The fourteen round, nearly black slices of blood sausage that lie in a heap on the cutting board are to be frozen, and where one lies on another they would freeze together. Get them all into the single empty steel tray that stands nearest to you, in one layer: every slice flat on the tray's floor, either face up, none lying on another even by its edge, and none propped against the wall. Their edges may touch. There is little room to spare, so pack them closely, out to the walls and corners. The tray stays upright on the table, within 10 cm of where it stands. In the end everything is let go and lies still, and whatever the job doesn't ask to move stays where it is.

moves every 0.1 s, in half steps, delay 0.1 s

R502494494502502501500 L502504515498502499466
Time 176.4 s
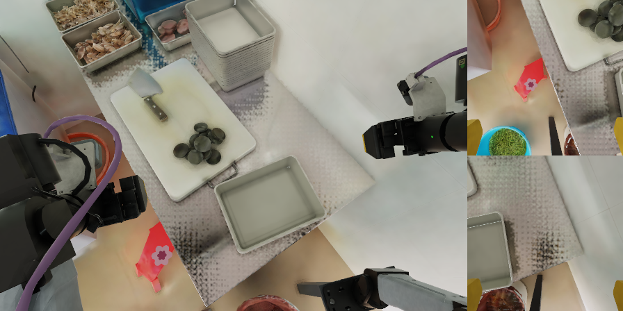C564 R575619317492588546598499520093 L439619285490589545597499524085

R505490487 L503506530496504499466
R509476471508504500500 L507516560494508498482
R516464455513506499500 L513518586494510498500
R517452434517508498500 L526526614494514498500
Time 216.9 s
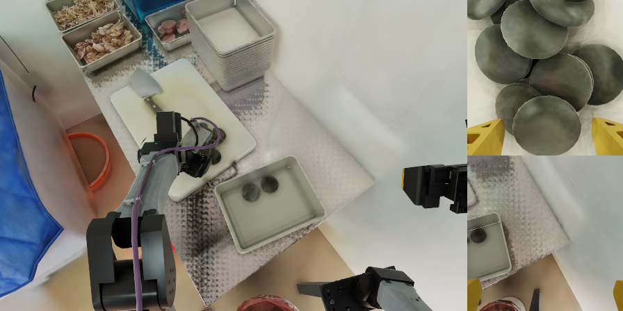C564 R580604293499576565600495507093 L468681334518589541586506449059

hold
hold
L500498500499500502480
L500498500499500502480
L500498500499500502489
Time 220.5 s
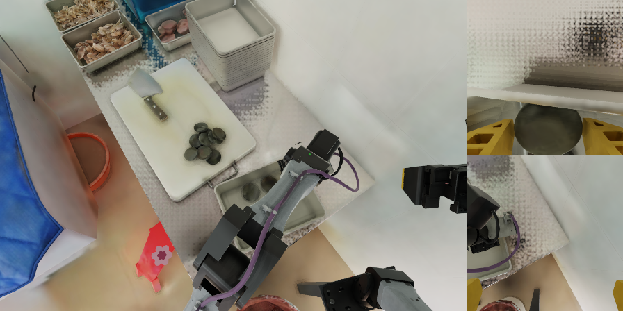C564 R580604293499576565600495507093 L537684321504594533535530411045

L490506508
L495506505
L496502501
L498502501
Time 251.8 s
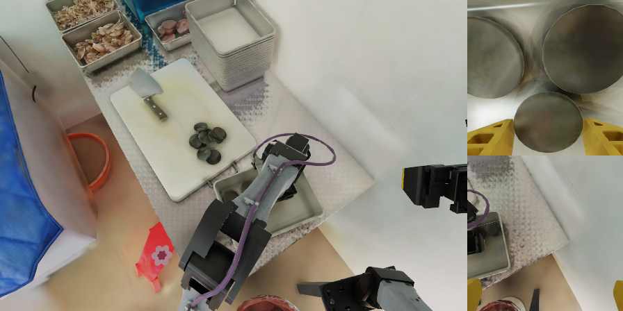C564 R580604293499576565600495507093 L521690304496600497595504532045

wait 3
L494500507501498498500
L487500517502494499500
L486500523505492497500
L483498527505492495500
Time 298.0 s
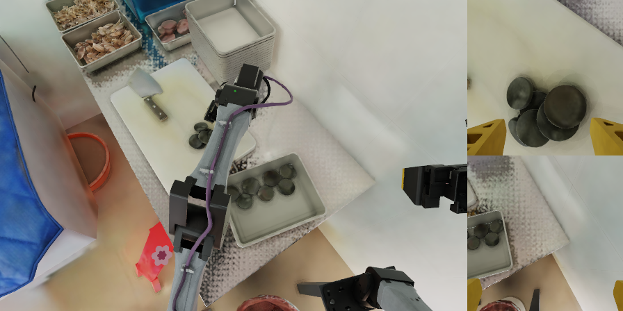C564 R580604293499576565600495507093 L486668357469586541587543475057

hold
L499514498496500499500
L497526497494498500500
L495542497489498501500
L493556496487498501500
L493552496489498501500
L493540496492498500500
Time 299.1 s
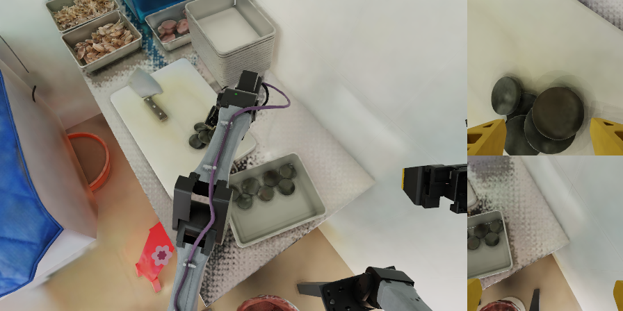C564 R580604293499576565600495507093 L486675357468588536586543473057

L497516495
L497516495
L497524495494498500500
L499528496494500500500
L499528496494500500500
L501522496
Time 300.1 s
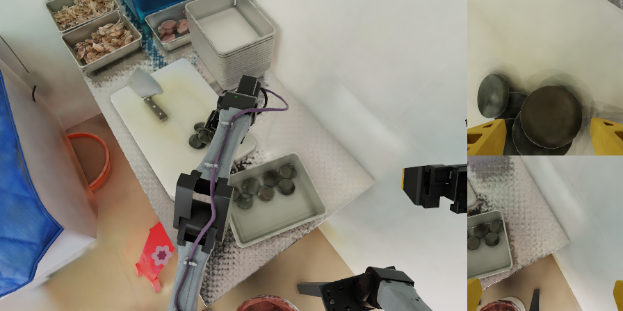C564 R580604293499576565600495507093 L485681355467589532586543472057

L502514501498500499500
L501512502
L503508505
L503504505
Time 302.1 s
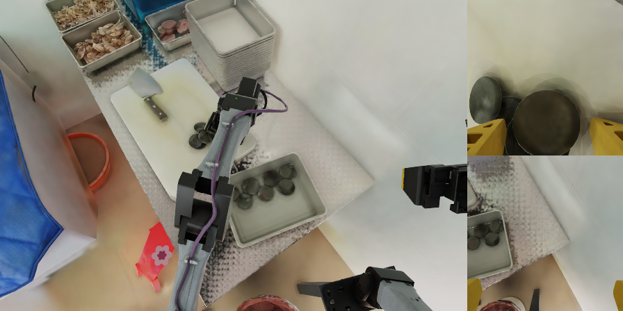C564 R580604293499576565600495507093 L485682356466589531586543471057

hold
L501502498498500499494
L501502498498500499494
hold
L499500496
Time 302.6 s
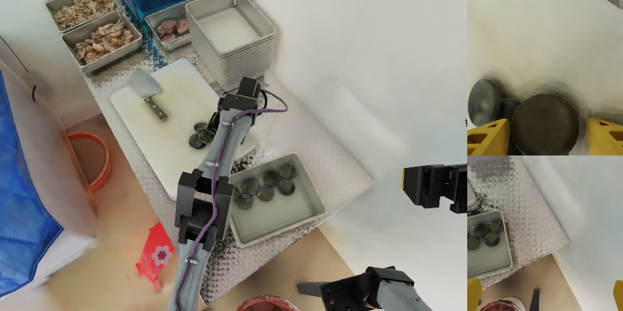C564 R580604293499576565600495507093 L485683356467589532586542471052

L499500496
L499500496
L498500493
L498500493
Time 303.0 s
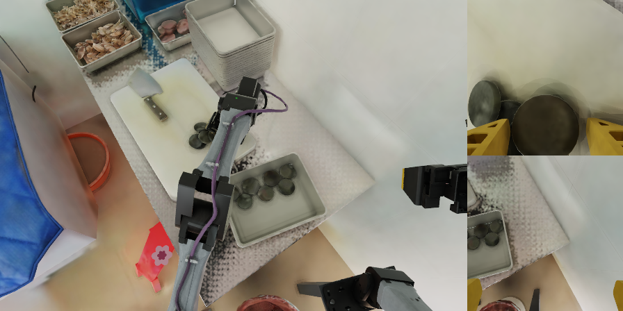C564 R580604293499576565600495507093 L485683356467589532586542471049

L498500493
L498500493
L498500493498500499490
L500500494498500499490
L499500496498500499495
L498500493
L499498496
L499498496
L500456500509500498506
L501412504517500496500
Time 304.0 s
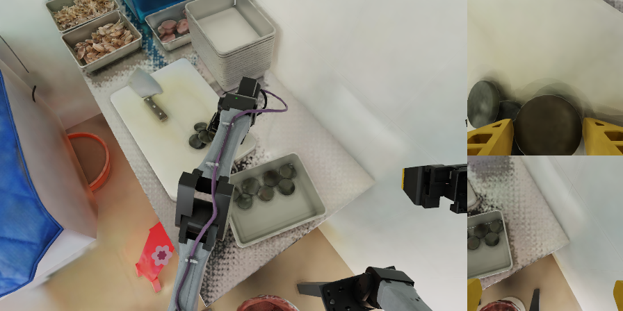C564 R580604293499576565600495507093 L485683356467589532586542471046

L503378503525498492500
L505342505532498490500
L522326493537494485500
L539328479540490481500
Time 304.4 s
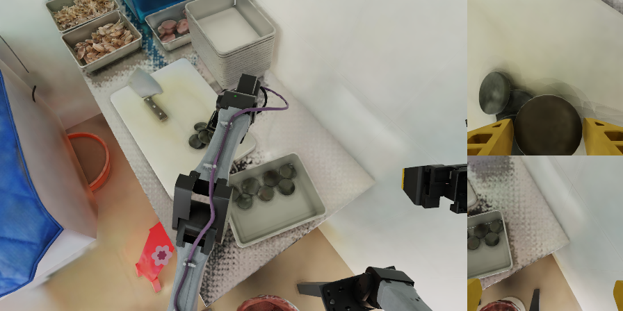C564 R580604293499576565600495507093 L486673355469588535587541474046

L568362445535480476500
L595396421531476469500
L617422400529470462500
L621430391528464458500
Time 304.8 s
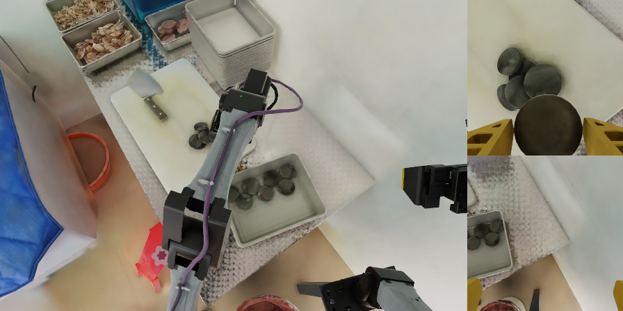C564 R580604293499576565600495507093 L497663339474589537593533486046

L606432385531456454500
L592434384531452452500
L575446377529450452500
L566456381527450451500
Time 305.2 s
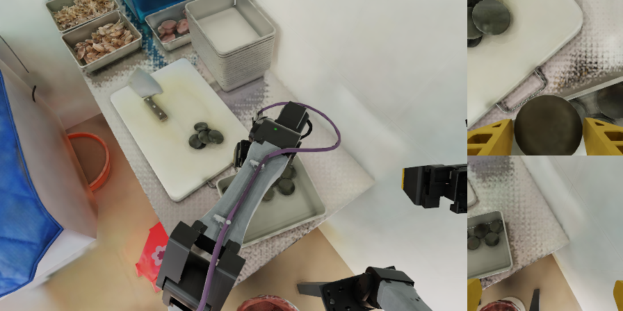C564 R580604293499576565600495507093 L510662315480591535598519506046

L553472392524452457500
L543482406521456460500
L537508437519462466500
L532532463518470472500
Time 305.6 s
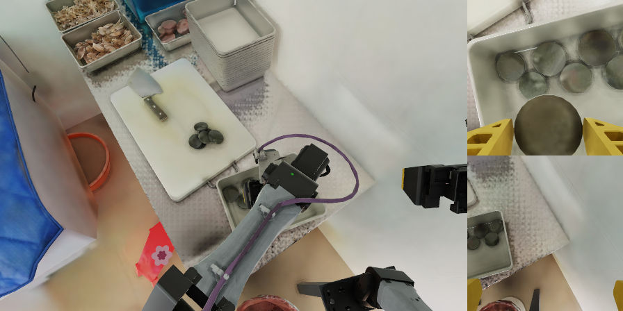C564 R580604293499576565600495507093 L513666298483593533597510523046

L529562491516480479500
L529584509514488487500
L530572520516494488500
L531564525516498488500
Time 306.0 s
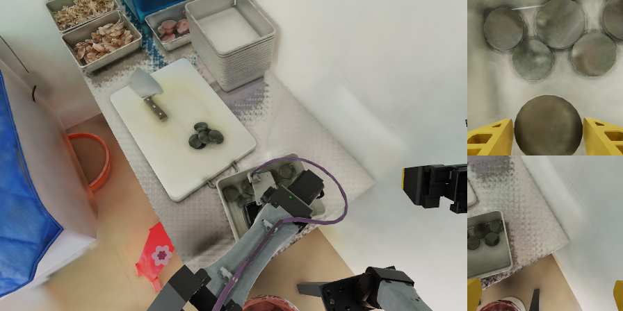C564 R580604293499576565600495507093 L513681294481593530595509531046

L529538522518500488500
L531516525518500488500
L531498525517500490500
L527490522515500491500
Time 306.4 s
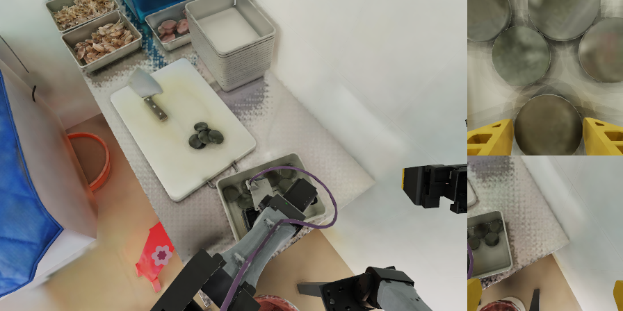C564 R580604293499576565600495507093 L513688294483593532594506532046

L523488516512502493500
L521488514512502495500
L520488511512502495500
L519486513510502494500
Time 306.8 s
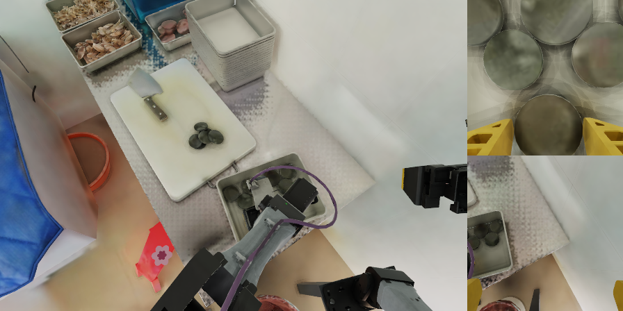C564 R580604293499576565600495507093 L514689295484593533594504532046

L516488510509502496500
L508488510507500498500
L504488507506500500500
L500490506
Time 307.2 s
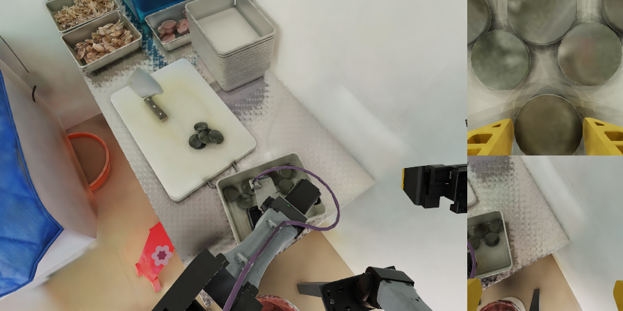C564 R580604293499576565600495507093 L516688295486593535595502532046

L500490506
L498490506
L499492504
L501492504
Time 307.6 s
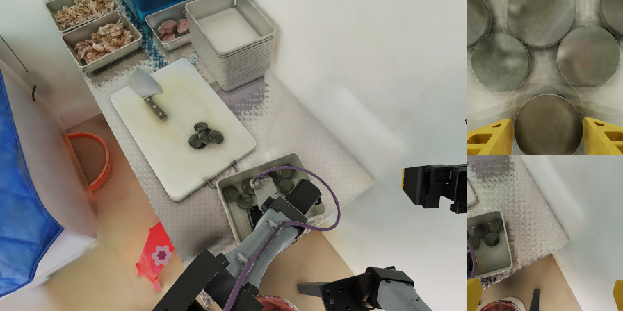C564 R580604293499576565600495507093 L516688296486592536595502532046

L501492502
L501494502
L501494502
L501494502
L501494502
L503494503
L501494502
L501494502
L501494502
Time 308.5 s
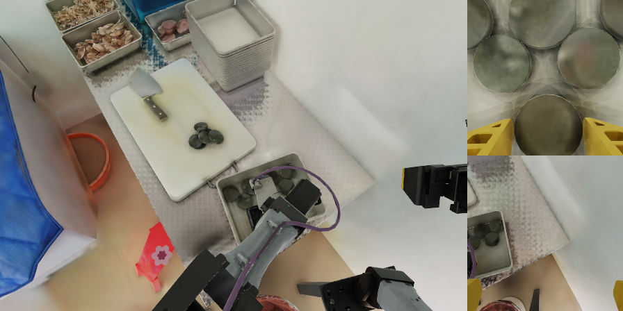C564 R580604293499576565600495507093 L516688296486592537595502532046

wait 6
L499510498498500501500
L497518495495500503500
L495520495495500505500
L495524495495500505500
L495524495495500505500
L495524495495500505500
L495524495495500505500
L495522495495500505500
L495522495495500505500
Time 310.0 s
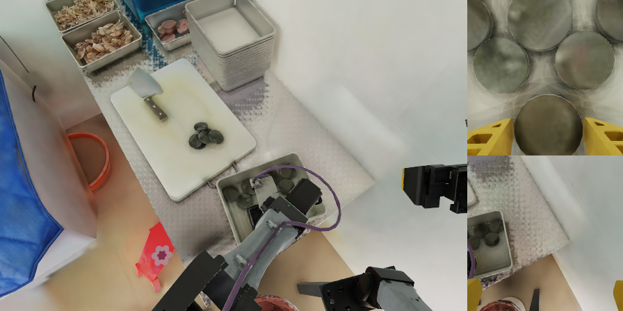C564 R580604293499576565600495507093 L516688296485592537595502532046

L497520495495500505500
L497512497
L499504498
hold
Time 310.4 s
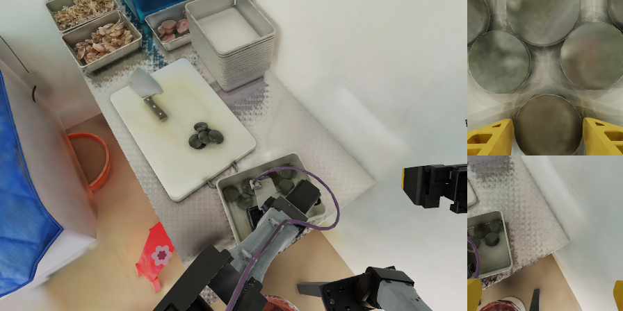C564 R580604293499576565600495507093 L515690296484592535595505532046

hold
L497500510503496497500
L495500519503494495500
L493498527506492493500
L492498531508492492500
L495498526506494493500
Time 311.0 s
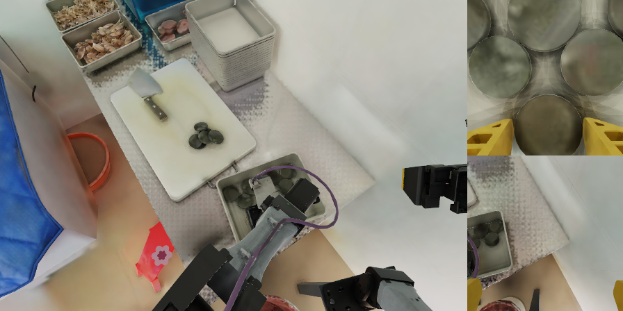C564 R580604293499576565600495507093 L515690298484592536594503534046

L500500516505496495500
L502500509
L502500509
L502500507
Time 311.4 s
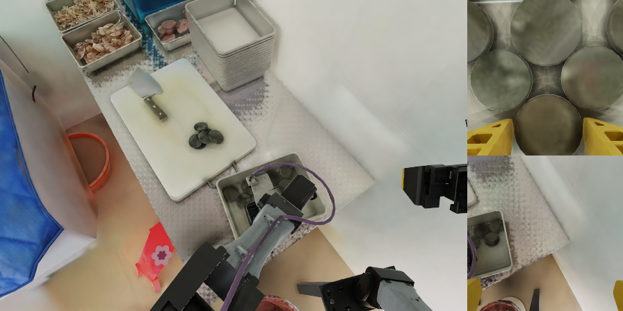C564 R580604293499576565600495507093 L515690299485592537594501535046

L502500507
L500502506
L501500504
L499500504
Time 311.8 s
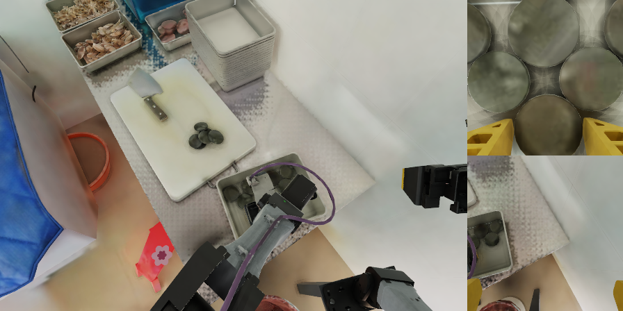C564 R580604293499576565600495507093 L515690300486591538594500535046

hold
hold
hold
hold
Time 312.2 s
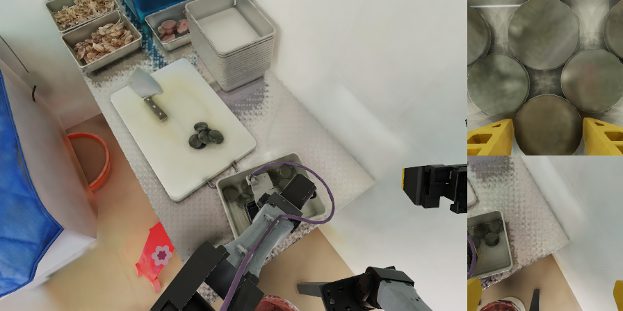C564 R580604293499576565600495507093 L515690300486591538594500535046

hold
L500500500500500500514
hold
L500500500500500500496
L501500498500500500490
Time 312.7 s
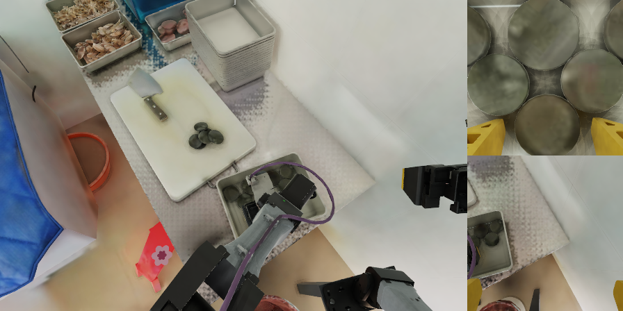C564 R580604293499576565600495507093 L515690300486591538593500536052

L501500498500500500495
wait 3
L505464505508500494500
L510428511516500486500
L512394516524500477500
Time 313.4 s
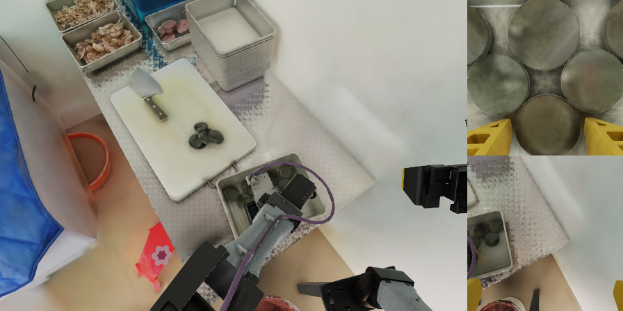C564 R580604293499576565600495507093 L515687301487591540593497536049

L514362518532500471500
L510358517532502473500
L505368514529504477500
L497410534516516496515
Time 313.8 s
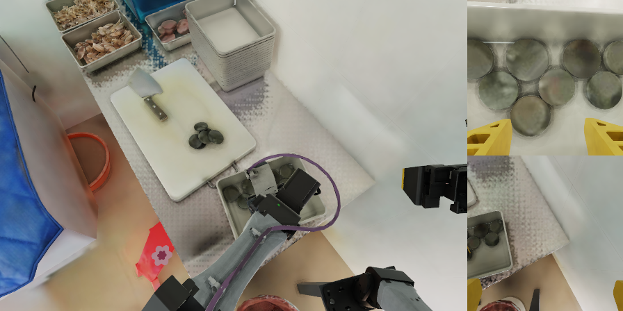C564 R580604293499576565600495507093 L517669304498584553592480534052

L492440554505528514515
L480458586493548533508
L470480600483564549500
L455498602477578558500
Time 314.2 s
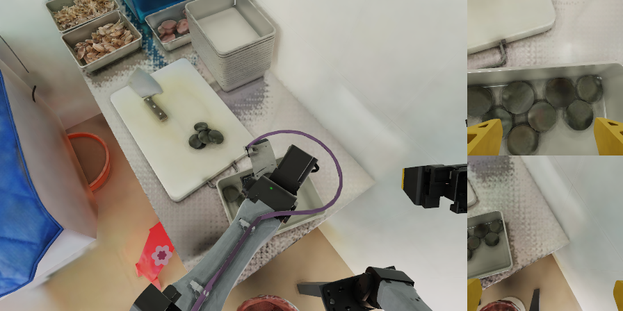C564 R580604293499576565600495507093 L514661318497583556597488523063

L444504597472588559500
L433506590471594556500
L427508589469596554500
L425514575470594550500
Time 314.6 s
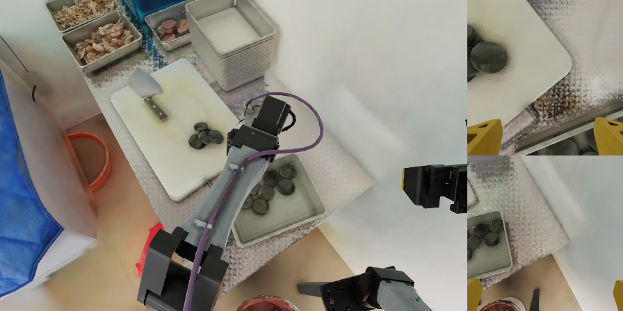C564 R580604293499576565600495507093 L502660339492586550598515489063

L425520565470594544500
L433524544470586538500
L439524536474580530500
L454528519476568523500
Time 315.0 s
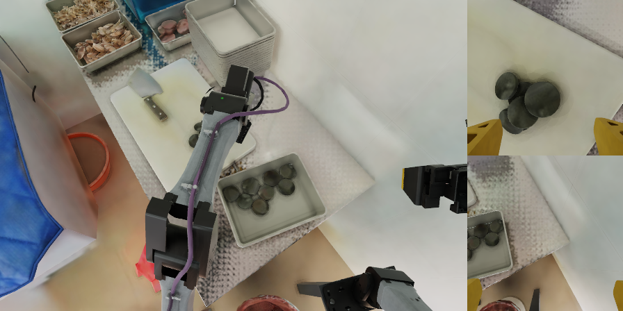C564 R580604293499576565600495507093 L486662352489589544584532456063

L466530510477558517500
L488532499479544509500
L504534493483532504500
L514526487485524500500
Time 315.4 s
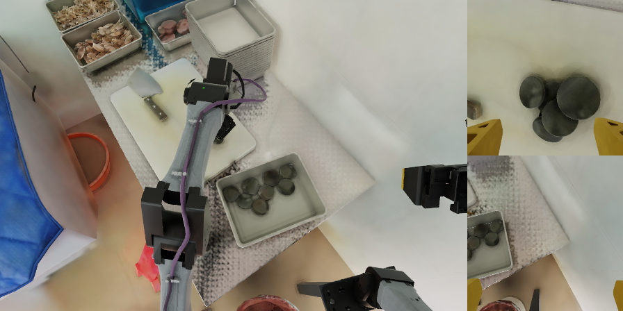C564 R580604293499576565600495507093 L480666355489591539571535439063

L516516488488518497500
L515510489491514496500
L517508492493510494500
L515508491493510494500
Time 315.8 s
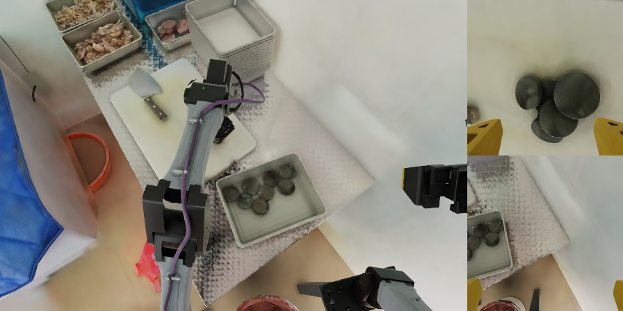C564 R580604293499576565600495507093 L480667355490592538568534435063

L515508491493510494500
L512506493495508495500
L510506494497506497500
L505504497
